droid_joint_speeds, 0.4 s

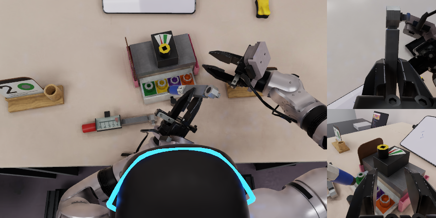R joints -67 -77 86 5 87 -26 36, 339 -104 148, 50 86 -12, 86 -51 -2, 31. L joints -20 25 -55 -26 22 1 29, 241 -58 189, 69 -56 47, -33 -81 -48, 14. Camera 62 15 671, 30 -1 -95, -4 -100 0

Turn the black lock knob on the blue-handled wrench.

[0.00, 0.00, 0.00, 0.01, 0.00, 0.00, 0.01, 0.66, -0.09, -0.10, -0.10, 0.13, 1.05, 0.73, -0.20, 1.00]
